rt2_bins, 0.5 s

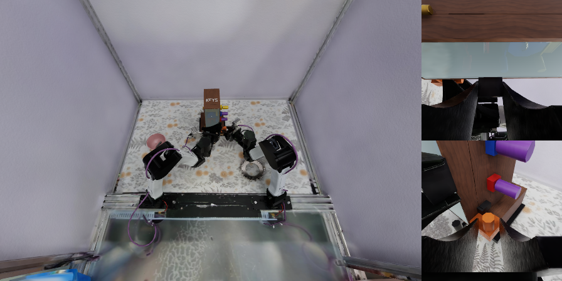R 413 -68 107, 76 65 -1, 65 -76 0, 35. L 387 -27 176, 98 -22 2, -2 1 100, 36. Camera -173 -1 957, 51 2 -86, 1 -100 -2

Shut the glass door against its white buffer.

0 94 99 122 125 134 127 151 129 129 128 128 128 129 96
